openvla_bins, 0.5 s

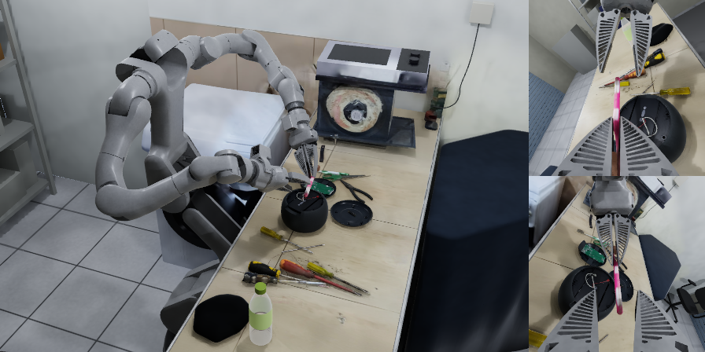R 109 28 1776, 63 17 75, 76 -32 -57, 65. L 159 -6 1870, 19 92 -35, -81 35 47, 9. Camera 1230, 0 -83 -56

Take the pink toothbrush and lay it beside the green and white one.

121 129 117 128 126 128 166 150 97 184 113 50 108 0
